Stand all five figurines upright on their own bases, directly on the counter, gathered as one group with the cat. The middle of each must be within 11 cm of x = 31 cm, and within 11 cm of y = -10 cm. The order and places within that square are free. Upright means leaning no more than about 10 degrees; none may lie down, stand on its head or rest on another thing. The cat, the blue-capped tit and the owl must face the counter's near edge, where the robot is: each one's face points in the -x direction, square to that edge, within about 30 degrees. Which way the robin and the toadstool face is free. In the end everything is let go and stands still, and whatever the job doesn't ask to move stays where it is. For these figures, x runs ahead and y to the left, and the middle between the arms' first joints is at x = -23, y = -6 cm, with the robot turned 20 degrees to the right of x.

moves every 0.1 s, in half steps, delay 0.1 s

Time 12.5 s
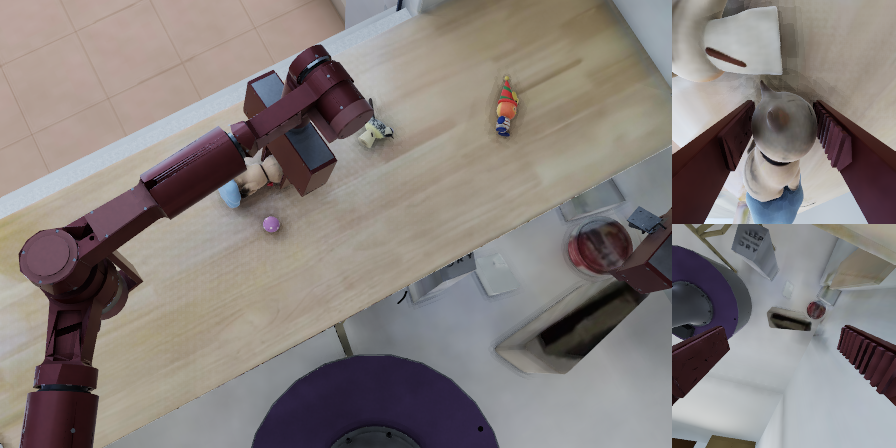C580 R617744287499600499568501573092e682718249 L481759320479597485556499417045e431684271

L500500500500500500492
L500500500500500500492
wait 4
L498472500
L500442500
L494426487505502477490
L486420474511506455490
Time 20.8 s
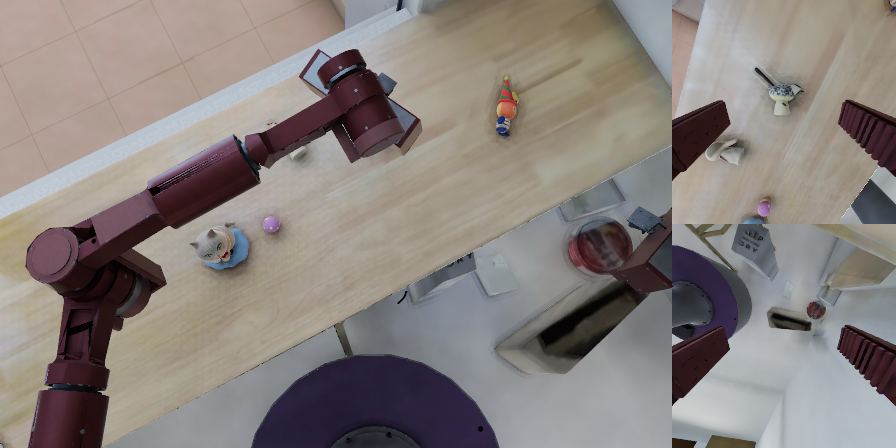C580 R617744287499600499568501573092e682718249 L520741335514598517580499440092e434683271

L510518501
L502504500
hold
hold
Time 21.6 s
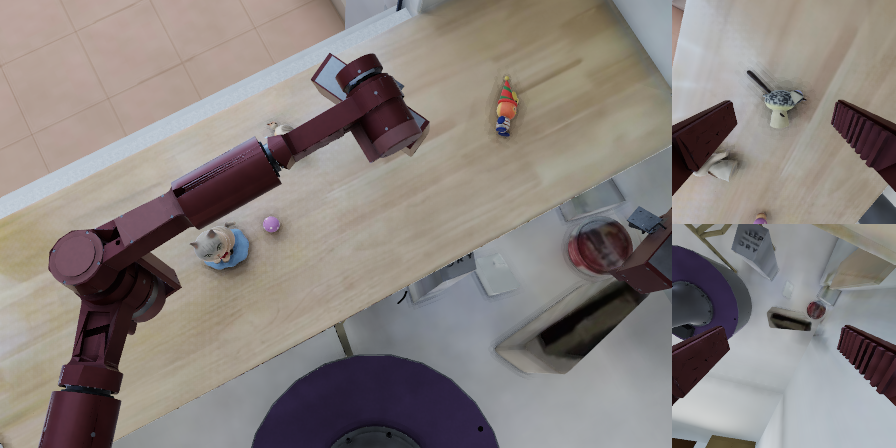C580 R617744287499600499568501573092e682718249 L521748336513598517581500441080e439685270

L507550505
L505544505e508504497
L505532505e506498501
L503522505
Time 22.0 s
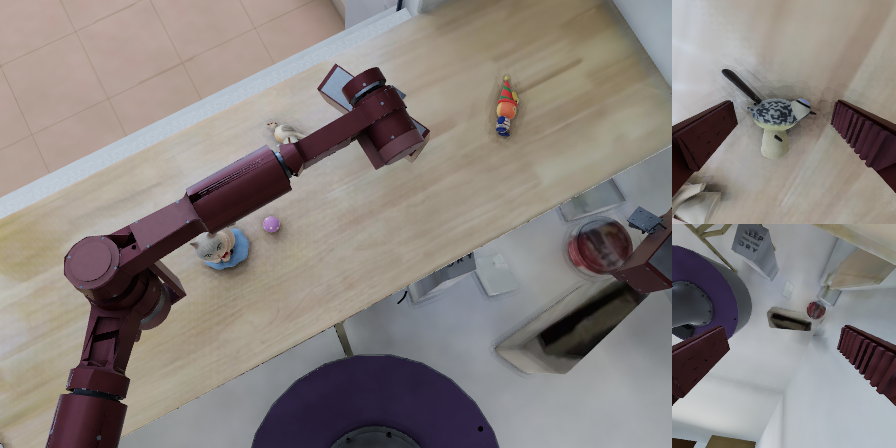C580 R617744287499600499568501573092e682718249 L523758337512598517580500440080e442688269

L502510502500500500464
L500502500500500500464
L498500500500500500487
L500500500500500500492
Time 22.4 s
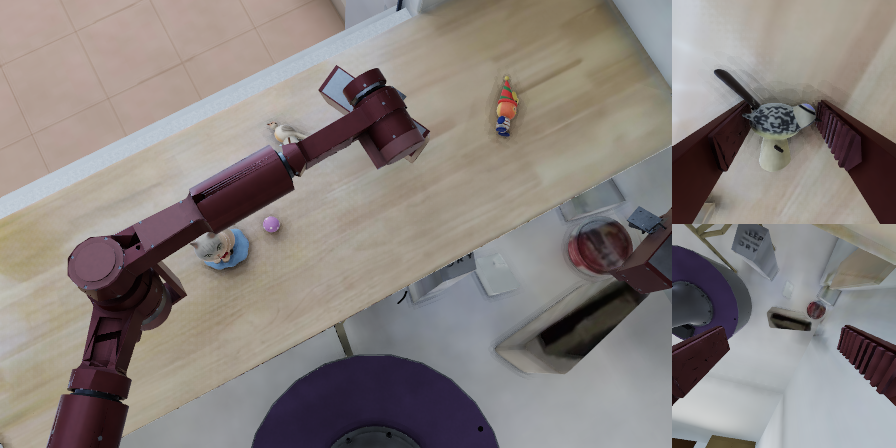C580 R617744287499600499568501573092e682718249 L523760338513598516580500440052e442687269

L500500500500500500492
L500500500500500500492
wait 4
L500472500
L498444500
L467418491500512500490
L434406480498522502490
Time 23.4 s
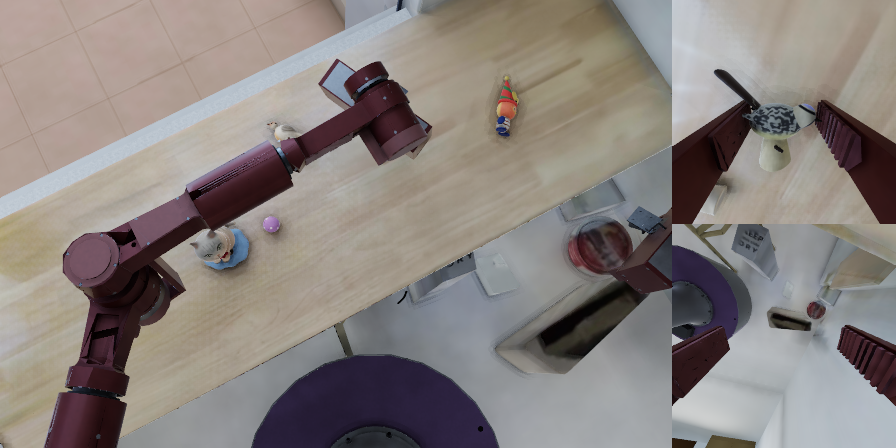C580 R617744287499600499568501573092e682718249 L523752337513598516578500438052e439685270

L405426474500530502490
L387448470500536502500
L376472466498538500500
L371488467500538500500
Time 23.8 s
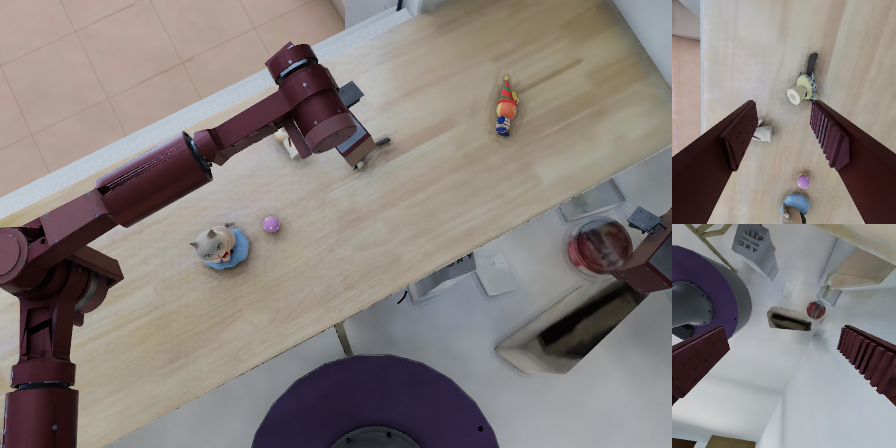C580 R617744287499600499568501573092e682718249 L505739332514598513563501423043e421681271

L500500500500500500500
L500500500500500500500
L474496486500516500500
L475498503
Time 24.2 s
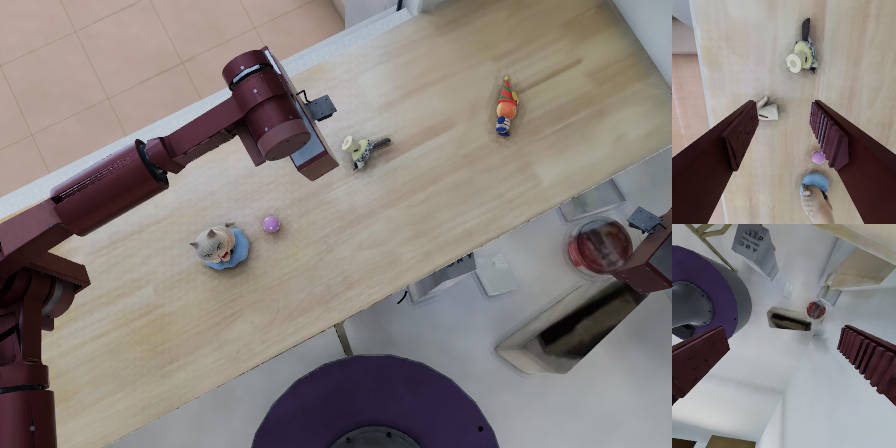C580 R617744287499600499568501573092e682718249 L493736328516598510550501413043e410682269

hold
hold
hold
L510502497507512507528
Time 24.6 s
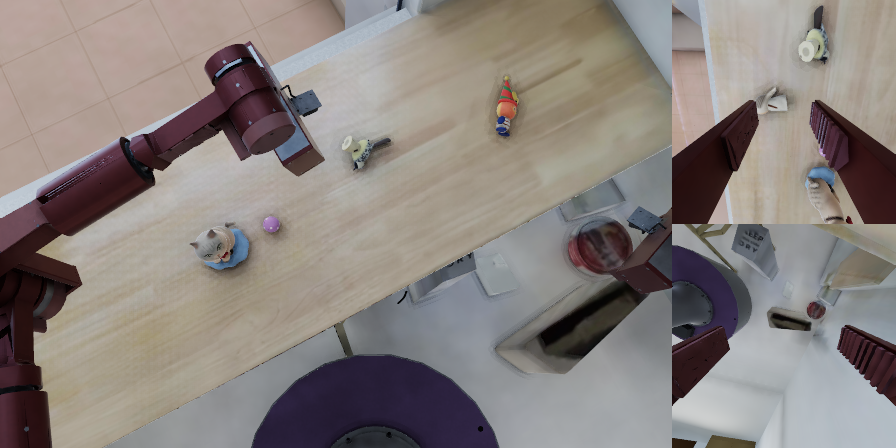C580 R617744287499600499568501573092e682718249 L491736329516598510551501414043e408682268

L521502495514524512528
L534502491521538521507
L542502490526550530500
L550502487525556536500
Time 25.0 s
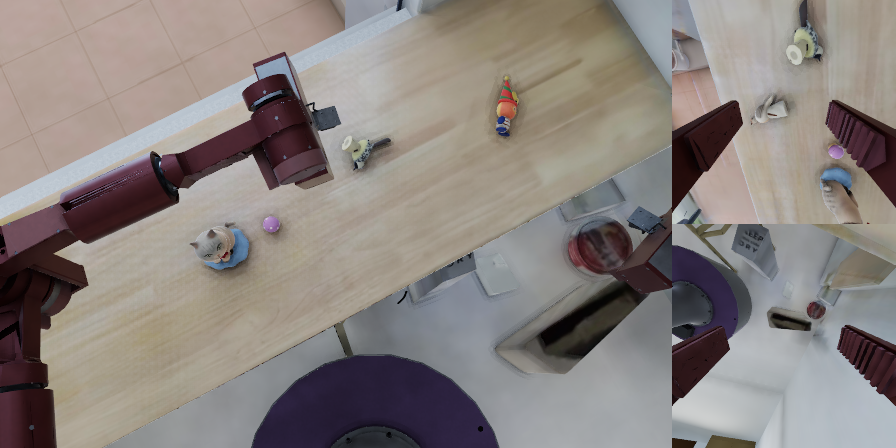C580 R617744287499600499568501573092e682718249 L496737327507598519529516406070e413679270

L552500487523556540500
L550500487520554541500
L550500487518552543500
L544500488513544538500
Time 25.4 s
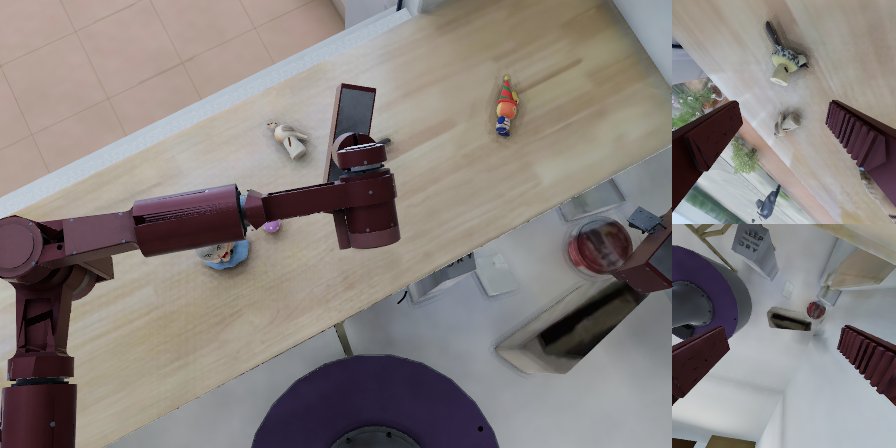C580 R617744287499600499568501573092e682718249 L508738324490593535480533408070e427673273

L538500491509538534500
L520510499507524523500
L507520507503510510500
L501512506
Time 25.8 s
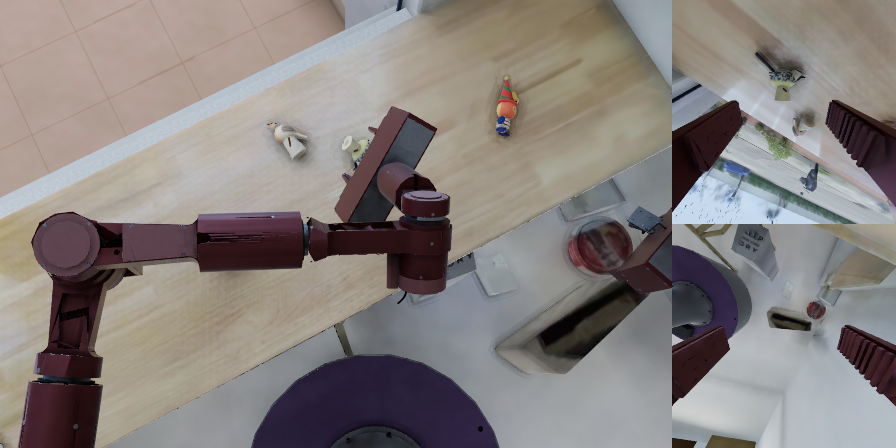C580 R617744287499600499568501573092e682718249 L515739321481588545452531418070e440668273

hold
hold
hold
L497512506500500500481
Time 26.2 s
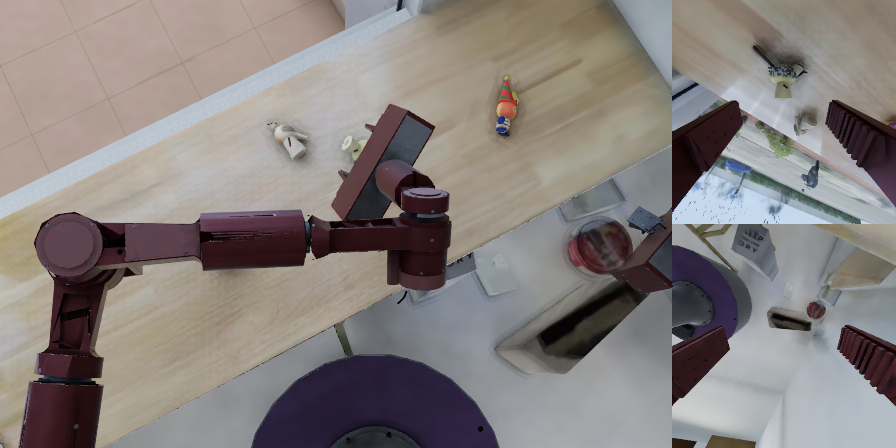C580 R617744287499600499568501573092e682718249 L514740323479587545451530419070e440669273

L494524513500500500481
L489540523500500500494
L486552528
L486552526
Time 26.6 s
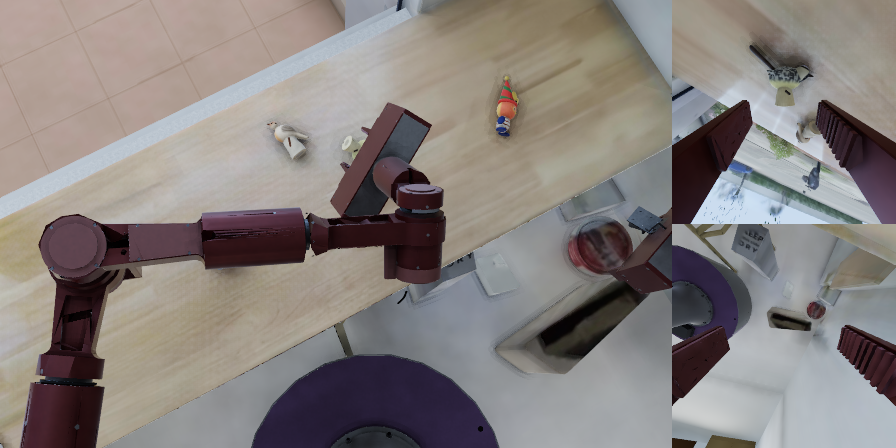C580 R617744287499600499568501573092e682718249 L513747326480587545450531419053e440671273

L489546523
L491532517
L494522511
L497512506500500500464
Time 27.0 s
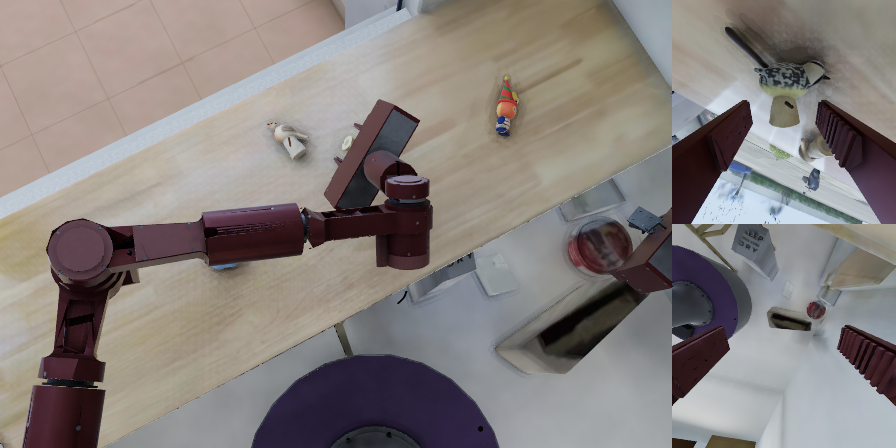C580 R617744287499600499568501573092e682718249 L511755331480587545450531419053e439675272

L498504500500500500464
L500500500500500500486
L500500500500500500493
L500500500500500500493
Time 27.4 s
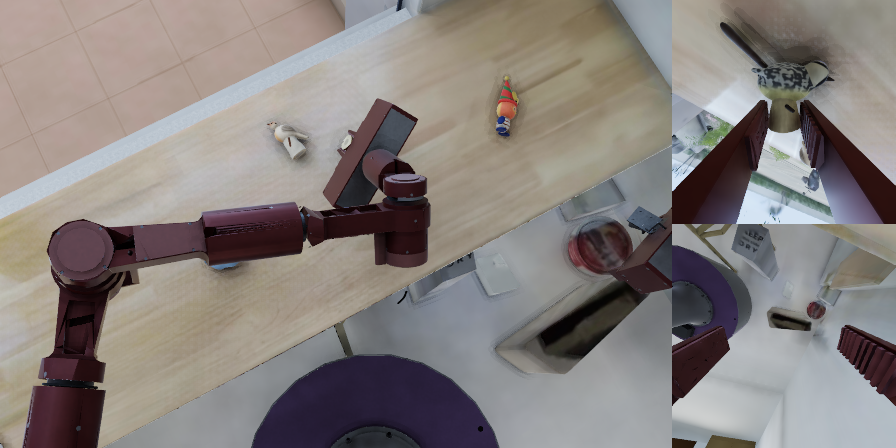C580 R617744287499600499568501573092e682718249 L510756331480587545450531419025e439675272

L500500500500500500493
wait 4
L500474500
L500448500
L471428494497490490490
L439418487491482477490
L411438483486476470490
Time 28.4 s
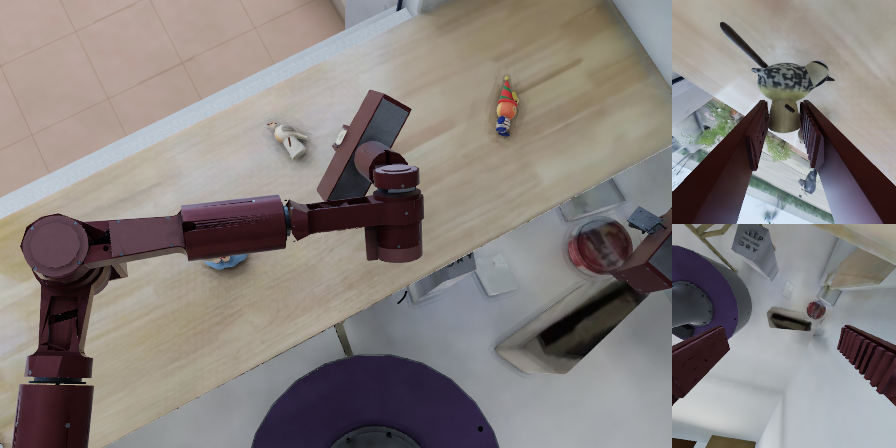C580 R617744287499600499568501573092e682718249 L506745330483589543456532416025e431672273

L394460479483470465490
L386480478481466465490
L384494475477466464490e367550453
L385506473475466466490e381556442
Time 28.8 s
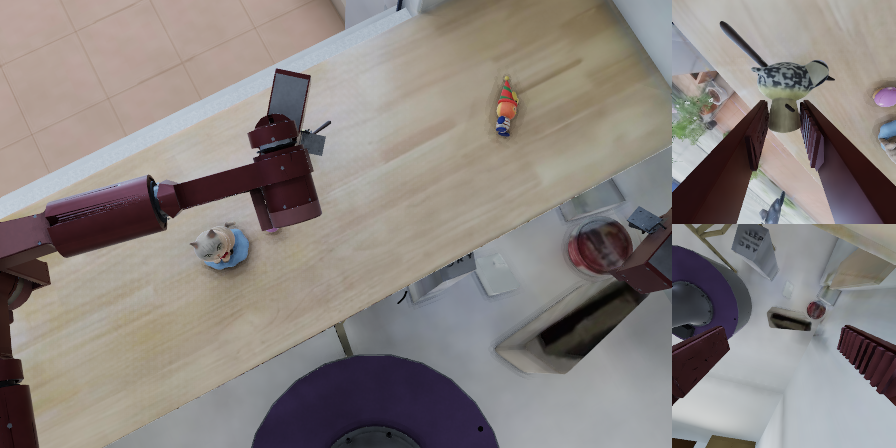C580 R617744287499600499568501573092e682718249 L487736327497595530481529406025e406673269

L385516473474464470490
L395540475473466474490
L404560478473470476490
L432570482480480483490
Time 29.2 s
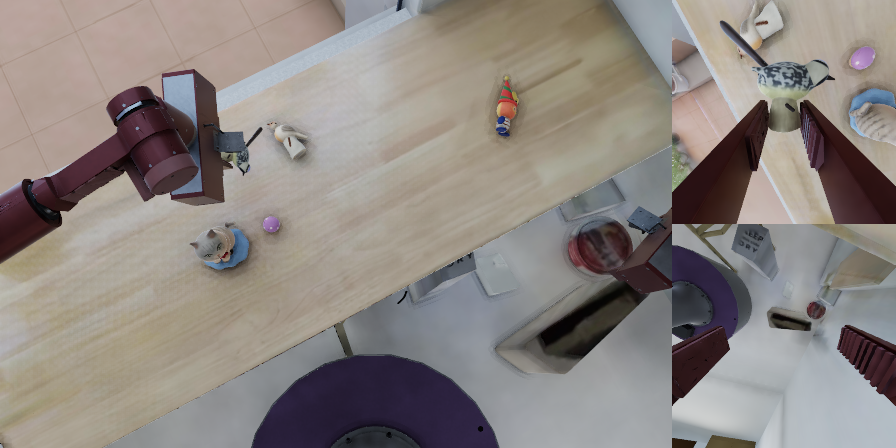C580 R617744287499600499568501573092e682718249 L461742320516598510513508401025e382684255

L455574487487486490490
L479558495494492497490
L494542497
L500522500e505520495
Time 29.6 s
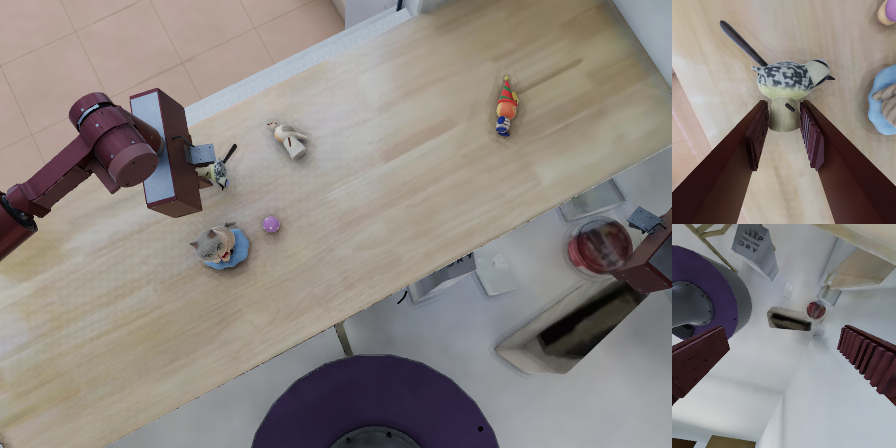C580 R617744287499600499568501573092e682718249 L453756317522598504522499402024e376692248

L500506500e503512496
hold
hold
hold
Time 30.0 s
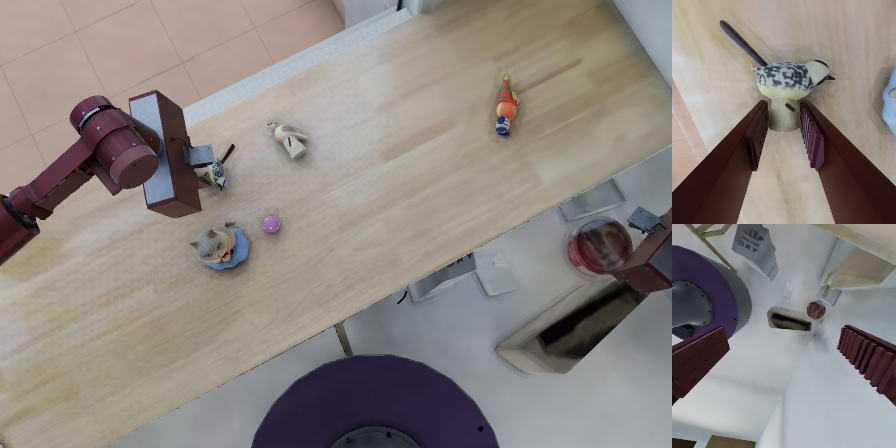C580 R617744287499600499568501573092e682718249 L452758318521598504523499403024e376693248

L500502500
L500504500
L500504500
L500506500
L500506500
L500504500
L500504500
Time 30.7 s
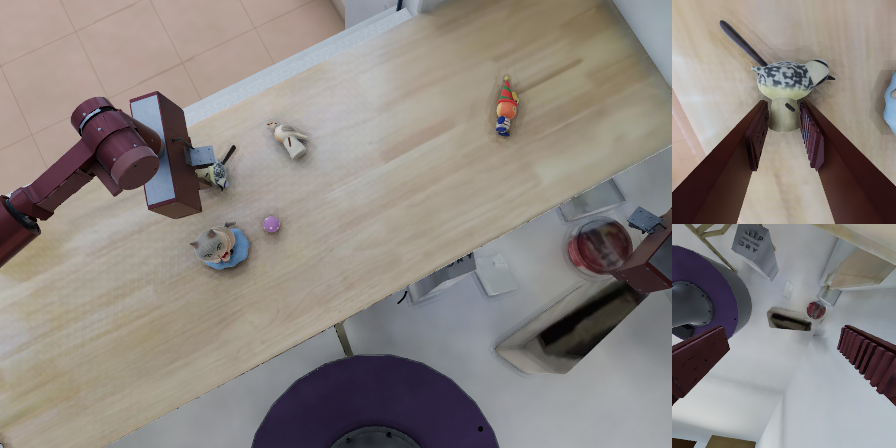C580 R617744287499600499568501573092e682718249 L452758318521598504523499403024e376694247

L500506500
L500506500
L500506500
L500500500
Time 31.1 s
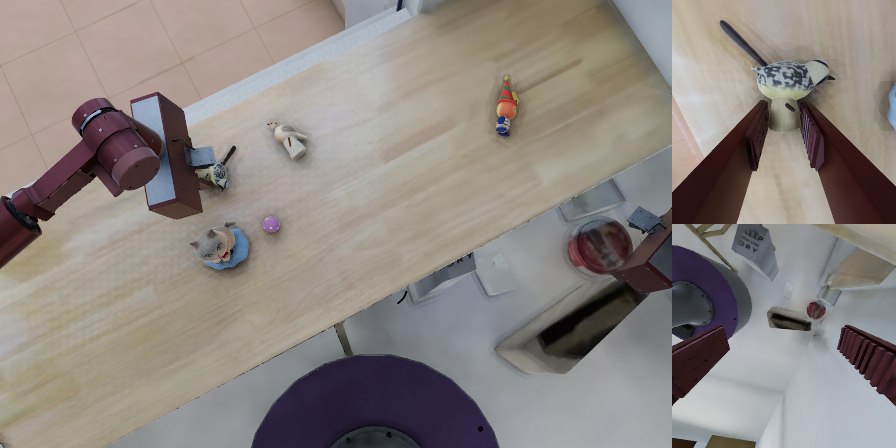C580 R617744287499600499568501573092e682718249 L452759318522598504523499403024e376694247

L500500500
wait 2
L500502500500500500540
L500500500500500500540
L500500500500500500535
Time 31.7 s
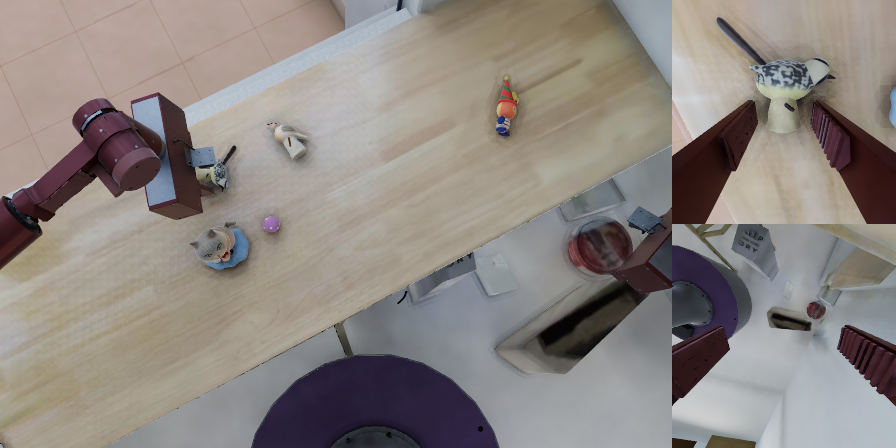C580 R617744287499600499568501573092e682718249 L452759318522598504523499403054e376694247

L500500500500500500516
hold
hold
hold
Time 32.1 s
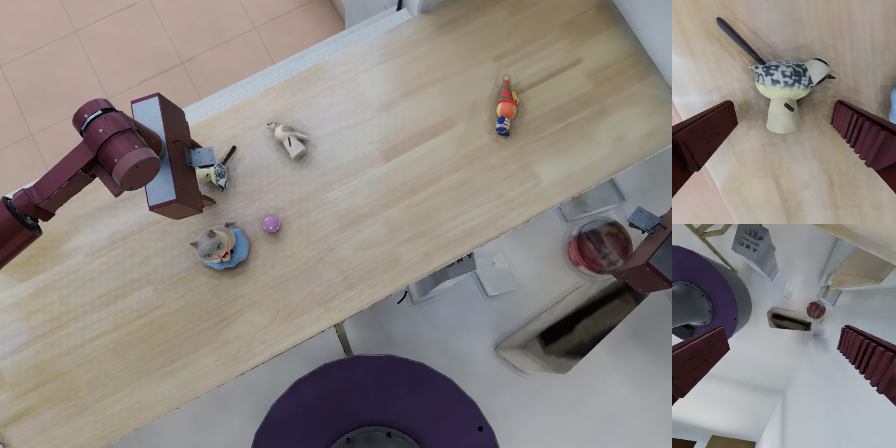C580 R617744287499600499568501573092e682718249 L452760318522598504523499403079e377694248

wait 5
L502500500499500510500
L504498499495500520500
L510496499493500533500
L514496500491500545500
L518496501489502549500
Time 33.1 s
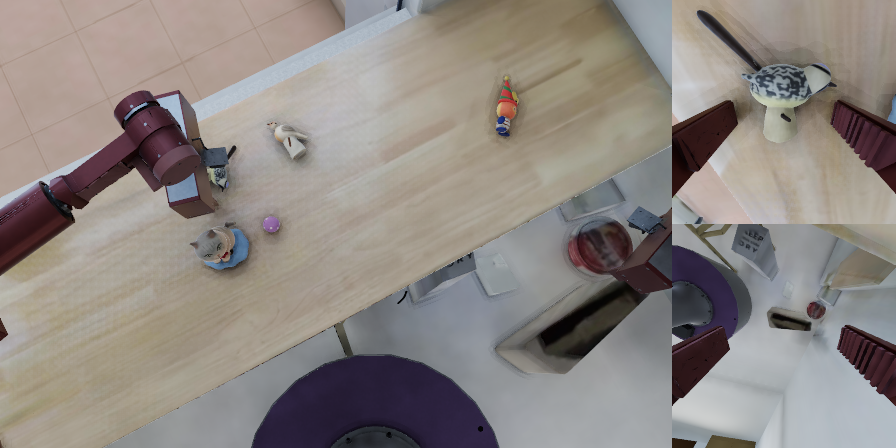C580 R617744287499600499568501573092e682718249 L453760317502600499523499403079e386690256

L518496501489502549500
L516498500492502541500
L512500500493502535500
L510500501495500523500
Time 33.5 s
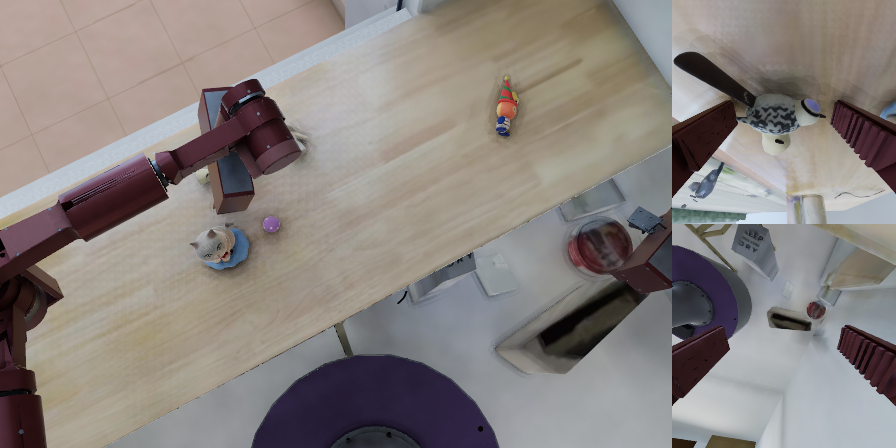C580 R617744287499600499568501573092e682718249 L456760317469595492523499403079e408684267

L508500501498500514500
L504500499499502508464
L502500500500500502464
L500500500500500500487
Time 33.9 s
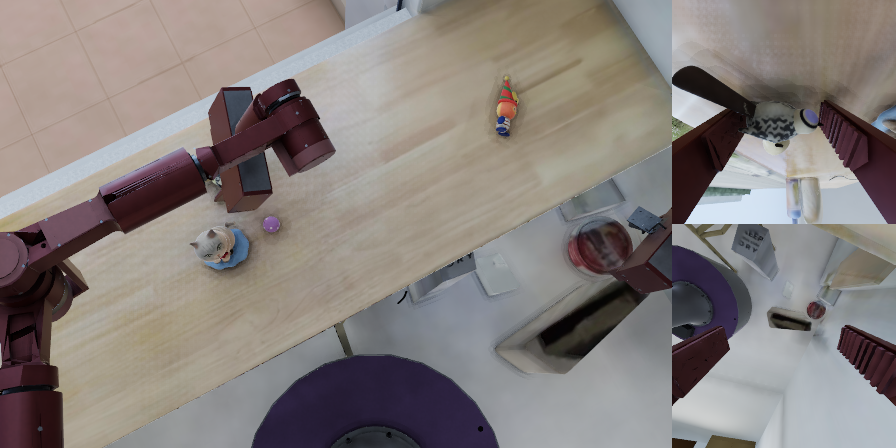C580 R617744287499600499568501573092e682718249 L457760317459591490523499403055e416683270

L500500500500500500492
L500500500500500500492
L500500500500500500492
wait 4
L500472500
L500444500
L498454512518494474490
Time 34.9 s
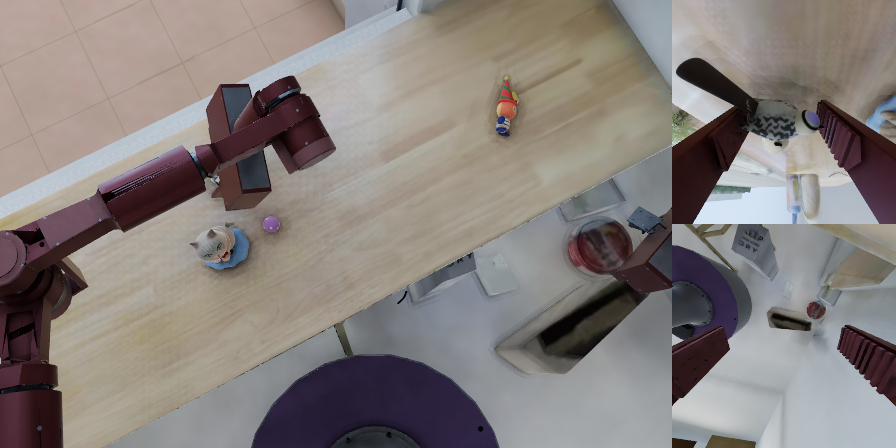C580 R617744287499600499568501573092e682718249 L457756317459591490523500403052e414682269

L497472522535488451490
L486484524539484443490
L489492523537482437490
L487494522534482434490
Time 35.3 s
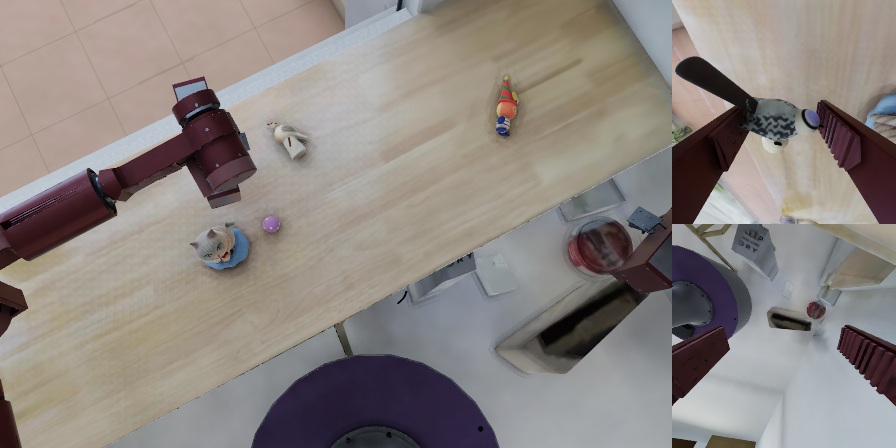C580 R617744287499600499568501573092e682718249 L458750321494599512533513407052e390685259

L487494520532484434490
L487496520528484433490e410586366
L487498518524486431490e433584363
L490498517520488428490
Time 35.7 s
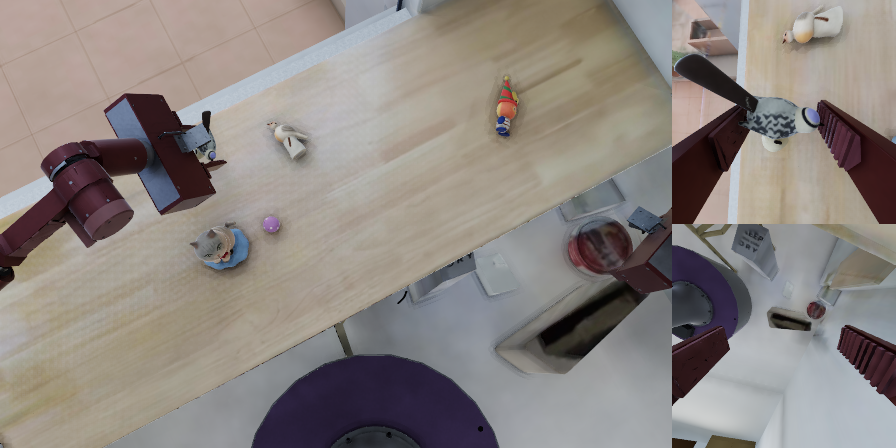C580 R617744287499600499568501573092e682718249 L457747327541584537551512415052e367701234

L487498518518488428490
L492512515512492443490
L493526509506496458490
L497534504503498478490
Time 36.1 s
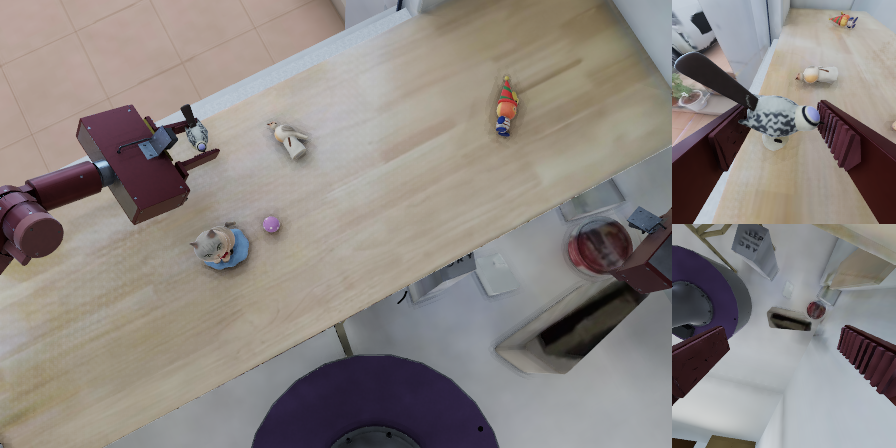C580 R617744287499600499568501573092e682718249 L454748331570552549558498419052e361714212

L500544498499498494490
L500524498
L502504498
hold
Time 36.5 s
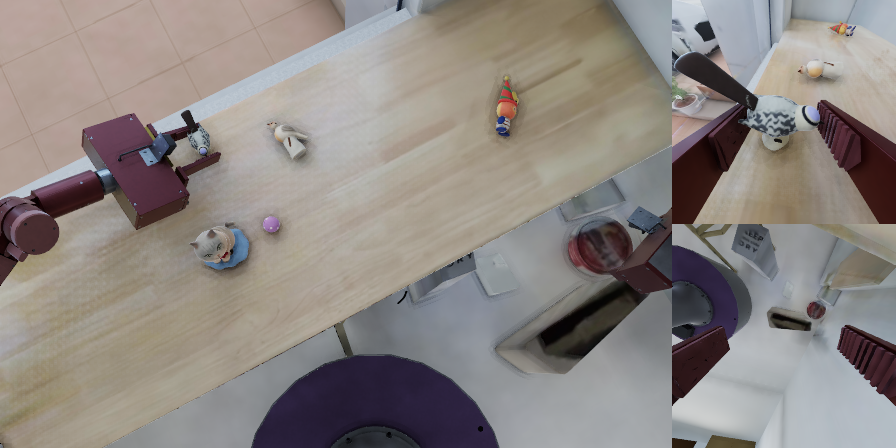C580 R617744287499600499568501573092e682718249 L454754331573547550559494419052e363718209

hold
L500502500
L500504500
L500504500
L500506500
L500506500
L500504500
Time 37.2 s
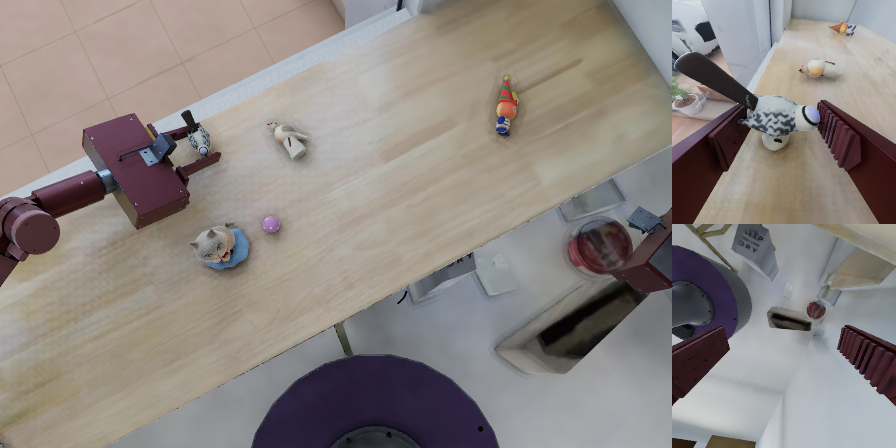C580 R617744287499600499568501573092e682718249 L454754331573547550559494419052e364719209

L500504500
L498506500
L500506500
L500506500
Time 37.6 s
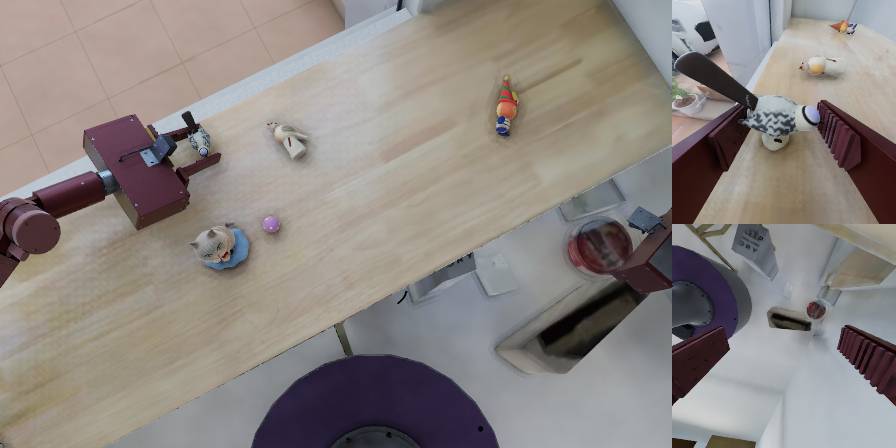C580 R617744287499600499568501573092e682718249 L454755331573547550559494419052e364719209

L500506500
L500504500
L500504500
L500500500
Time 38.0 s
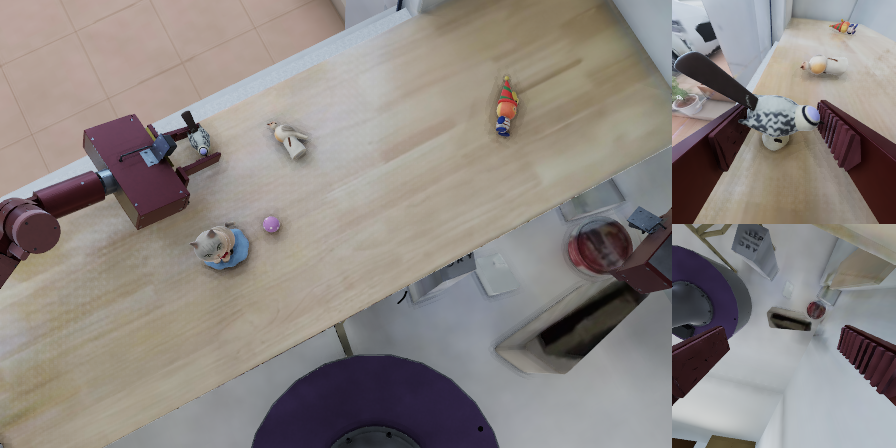C580 R617744287499600499568501573092e682718249 L454756332573546550559495419052e364719209

L500500500
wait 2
L500500500500500500524
L500500500500500500524
L500500500500500500508
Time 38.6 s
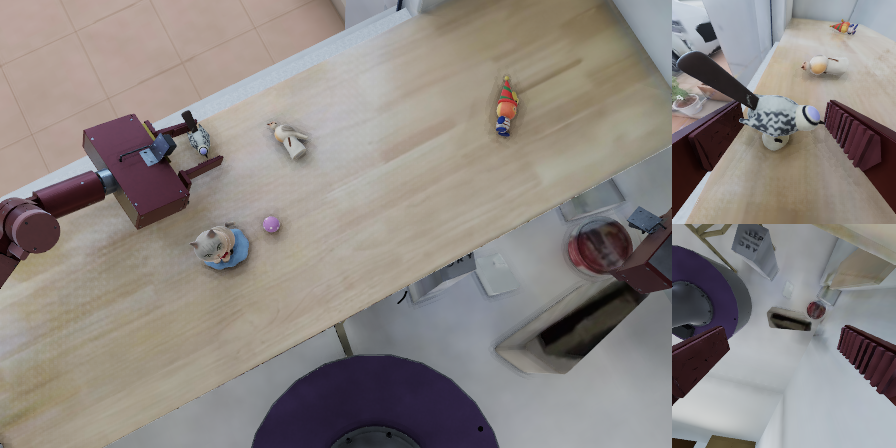C580 R617744287499600499568501573092e682718249 L454756332573546550559495419071e364719209

hold
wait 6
L482486487
L461474474
L456450469492496501500
